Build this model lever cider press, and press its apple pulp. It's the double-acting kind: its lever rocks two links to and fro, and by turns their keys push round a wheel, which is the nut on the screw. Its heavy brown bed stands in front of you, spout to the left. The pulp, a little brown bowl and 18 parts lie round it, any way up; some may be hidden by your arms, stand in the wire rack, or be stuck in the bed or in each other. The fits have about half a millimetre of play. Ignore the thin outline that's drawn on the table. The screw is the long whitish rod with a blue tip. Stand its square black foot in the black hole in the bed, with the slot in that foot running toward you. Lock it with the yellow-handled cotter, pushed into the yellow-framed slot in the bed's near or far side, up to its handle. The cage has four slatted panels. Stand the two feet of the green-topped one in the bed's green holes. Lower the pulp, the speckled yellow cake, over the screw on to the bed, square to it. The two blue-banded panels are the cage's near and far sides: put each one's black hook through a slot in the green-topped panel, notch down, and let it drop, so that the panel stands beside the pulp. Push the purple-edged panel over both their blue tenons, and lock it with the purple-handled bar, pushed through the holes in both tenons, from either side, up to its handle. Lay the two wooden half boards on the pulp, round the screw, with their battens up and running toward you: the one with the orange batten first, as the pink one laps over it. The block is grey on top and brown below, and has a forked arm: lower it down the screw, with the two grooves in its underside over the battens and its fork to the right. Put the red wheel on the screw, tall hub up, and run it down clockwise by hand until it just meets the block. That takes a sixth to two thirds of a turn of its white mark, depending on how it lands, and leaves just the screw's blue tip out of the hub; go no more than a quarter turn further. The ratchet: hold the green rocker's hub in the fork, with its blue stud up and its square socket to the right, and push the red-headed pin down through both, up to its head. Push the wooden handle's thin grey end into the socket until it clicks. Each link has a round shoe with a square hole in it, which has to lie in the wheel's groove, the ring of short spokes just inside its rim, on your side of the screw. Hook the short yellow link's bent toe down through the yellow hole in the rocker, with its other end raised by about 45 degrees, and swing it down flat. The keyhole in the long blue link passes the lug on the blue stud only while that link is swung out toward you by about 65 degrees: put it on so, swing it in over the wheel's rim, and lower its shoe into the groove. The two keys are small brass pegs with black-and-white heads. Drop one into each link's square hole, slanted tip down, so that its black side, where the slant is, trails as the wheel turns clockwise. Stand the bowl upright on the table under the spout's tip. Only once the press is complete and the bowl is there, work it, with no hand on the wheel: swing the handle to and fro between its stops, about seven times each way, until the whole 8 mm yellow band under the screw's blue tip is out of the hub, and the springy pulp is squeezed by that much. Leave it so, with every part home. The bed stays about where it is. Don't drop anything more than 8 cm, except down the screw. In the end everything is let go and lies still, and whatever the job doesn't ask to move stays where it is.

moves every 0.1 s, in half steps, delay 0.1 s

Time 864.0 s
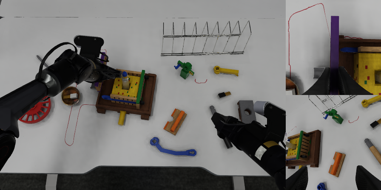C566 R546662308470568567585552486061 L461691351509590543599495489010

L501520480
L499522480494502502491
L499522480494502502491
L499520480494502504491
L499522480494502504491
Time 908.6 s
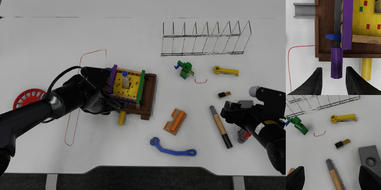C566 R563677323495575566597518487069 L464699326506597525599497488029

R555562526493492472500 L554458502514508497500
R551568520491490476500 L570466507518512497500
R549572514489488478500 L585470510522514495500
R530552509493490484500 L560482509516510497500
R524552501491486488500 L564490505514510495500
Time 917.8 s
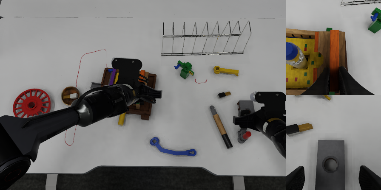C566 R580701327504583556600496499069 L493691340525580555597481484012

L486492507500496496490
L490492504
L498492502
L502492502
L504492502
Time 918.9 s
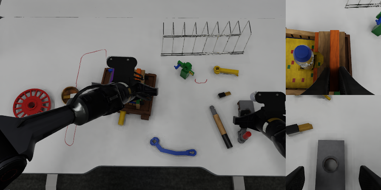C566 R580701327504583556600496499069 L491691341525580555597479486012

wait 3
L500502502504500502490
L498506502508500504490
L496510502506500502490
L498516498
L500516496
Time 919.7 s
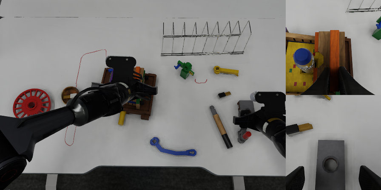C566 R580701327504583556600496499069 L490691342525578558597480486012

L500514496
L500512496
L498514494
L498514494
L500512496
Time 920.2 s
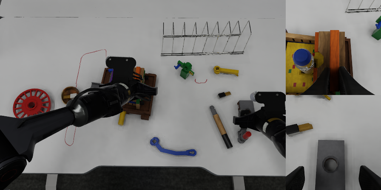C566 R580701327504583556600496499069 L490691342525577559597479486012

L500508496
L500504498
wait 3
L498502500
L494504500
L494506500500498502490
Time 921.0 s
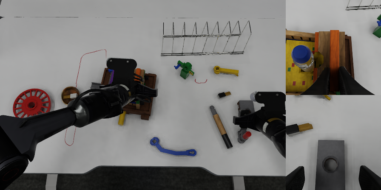C566 R580701327504583556600496499069 L490692342525578558597480485012

L494508502
L496506502
L498508500
L492508498
L488506497
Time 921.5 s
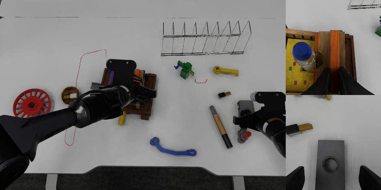C566 R580701327504583556600496499069 L490693342524578558597481486012

L486504495
L486500499500498500490
L482504501
L482504501498496500490
L480506501498496502490
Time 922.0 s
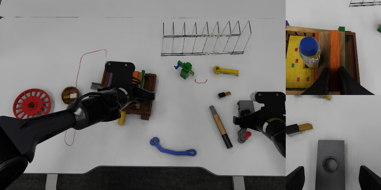C566 R580701327504583556600496499069 L488694341523578558597482485012

L476508501496494504490
L476508501496494502490
L472510501496494504490
L470512501496494504490
L472510499496494504490
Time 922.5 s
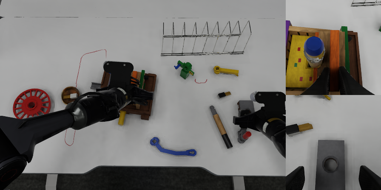C566 R580701327504583556600496499069 L487695341523578558597482486012

L478510499490494504490
L482510501484496505490
L482510501480496505490
L484512499478494505490
L488512499485494513490
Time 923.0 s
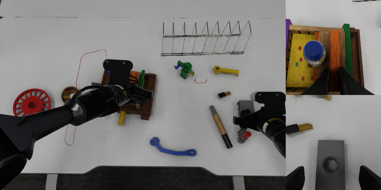C566 R580701327504583556600496499069 L487695340523582552597482487012

L492512498493496520490
L492512500497496526490
L494508500501496528490
L498506500503498522490
L502502502503498514490
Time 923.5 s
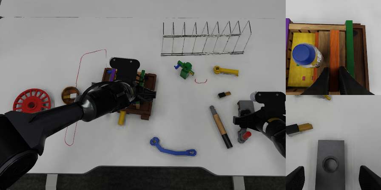C566 R580701327504583556600496499069 L486696340512585551599494487012

L508500502502500506490
L512498501502500500490
L512496501
L504500504
L498502504500498500490
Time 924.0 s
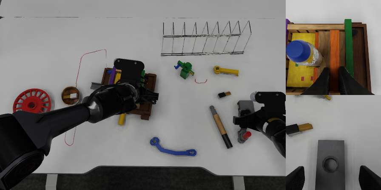C566 R580701327504583556600496499069 L487697340508585552599498487012

L496506504
L496508504
L494512502498498502490
L492514498
L492514500
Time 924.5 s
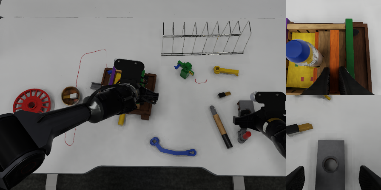C566 R580701327504583556600496499069 L487697340508585552599498488012

L490518498496498504490
L488524495494498504490
L488522495494498504490
L488522495494498504490
L488522495494498504490
L490516498496498504490
L492512500498498502490
L494510500
L496506502
L498502504500500500490
L498502504
L498502504
L498502504
L498502504
L498502504
L498502504
hold
L500498502500500500514
L502496502502500500506
L502496502
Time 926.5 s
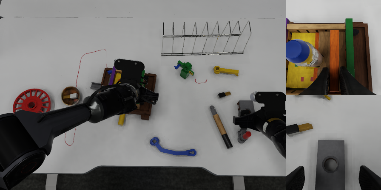C566 R580701327504583556600496499069 L487699340507585551599499487020

L502488502
L500470492
L497452482
L491436474
L487428469
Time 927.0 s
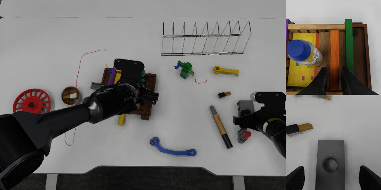C566 R580701327504583556600496499069 L486694340508585553599498488018

L451422482502496496500
L418414498504494494500
L404428510504492496500
L405444516504492498500
L413460514502494498500
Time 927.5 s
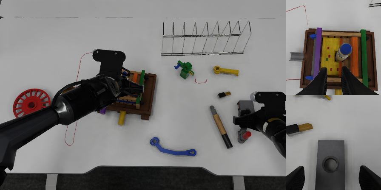C566 R580701327504583556600496499069 L475681339508584554600497491018

L438472507
L440474505502496498500
L434472507504496498500
L424468507504494498500
L442472507504496498500
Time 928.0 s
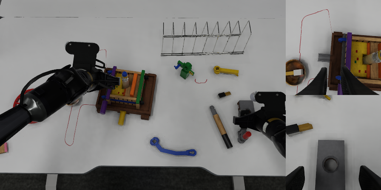C566 R580701327504583556600496499069 L459676341505584554600498495018

L442474503504496498500
L432476501506496500500
L422474500506496500500
L442478501506496498500
L442480497506496498500
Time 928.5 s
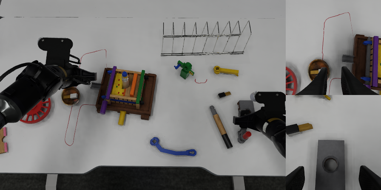C566 R580701327504583556600496499069 L442673342500583555600499500018

L434480493506496500500
L422480492506496502500
L442482495504496500500
L444486491504496500500
L435488485504494502500
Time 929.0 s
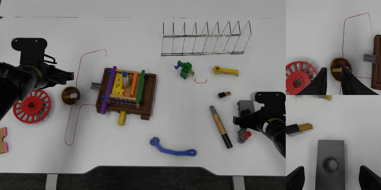C566 R580701327504583556600496499069 L429671340497583555600501504018

L423490479504494502500
L443488485506496502500
L445492480506496502500
L439496477504494502500
L429498471504492504500
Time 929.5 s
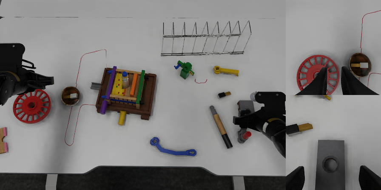C566 R580701327504583556600496499069 L414672335493584554600503509018

L447496478504496502500
L449500474504496502500
L444506466502494502500
L436512459500492504500
L453506470502494504500
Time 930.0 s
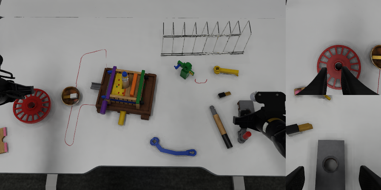C566 R580701327504583556600496499069 L402674328489585552599505513018

L456510468502494502500
L452516462500492502500
L446522452498492502500
L460516464500494502500
L466520463498494500500
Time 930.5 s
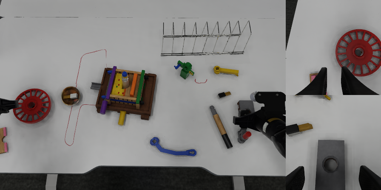C566 R580701327504583556600496499069 L391680318485587546598507518018

L466526458496492498500
L462536448494490498500
L472526459498494498500
L478532459496494496500
L480540455494492494500
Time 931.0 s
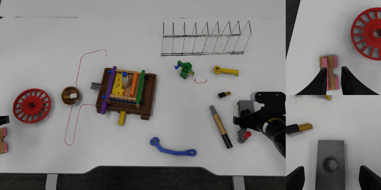C566 R580701327504583556600496499069 L385687308485590541597506523018

L480546449492490492500
L486540459492492494500
L493536468492494492500
L497532476494496492500
L501530478494496492500
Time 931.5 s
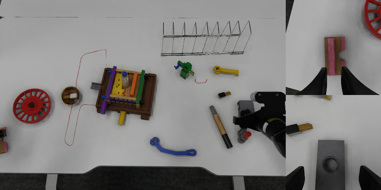C566 R580701327504583556600496499069 L383695299488594533596503527018

L501526482496496492500
L501522486496496494500
L501518488498496494500
L500514490
L500514490498498496500
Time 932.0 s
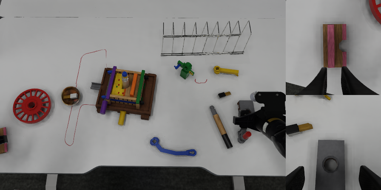C566 R580701327504583556600496499069 L384700295493596528596499528018

L500514492498498496500
L502514492498496496500
L502508494
L500504498
hold
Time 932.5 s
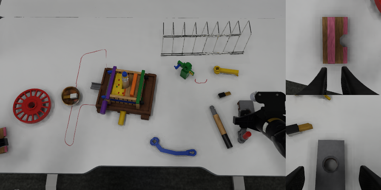C566 R580701327504583556600496499069 L384702293495596526596497529018

hold
hold
hold
hold
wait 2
L496514506500500502521
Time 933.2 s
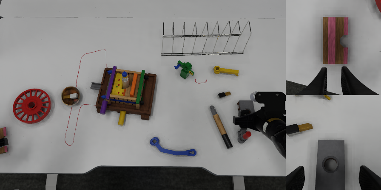C566 R580701327504583556600496499069 L384703293495596526595497530018

L492528510502500502521
L492526510502500502510
L494526510
L498526510
L500528510
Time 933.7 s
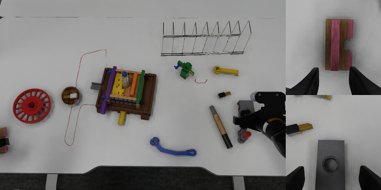C566 R580701327504583556600496499069 L382707294494596527595497532038

L502518508
L502516508
L502516508
L502518506
L502518506
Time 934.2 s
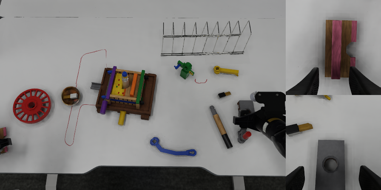C566 R580701327504583556600496499069 L382711295493596527595497532038

L502518508
L504514506
L504508504
L506504504
L506502504
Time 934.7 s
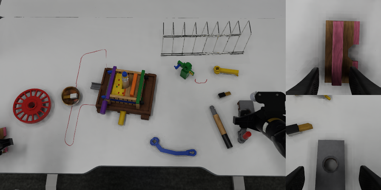C566 R580701327504583556600496499069 L382714296493596528595497532038

L506502502
L506502502
L504502502
hold
hold
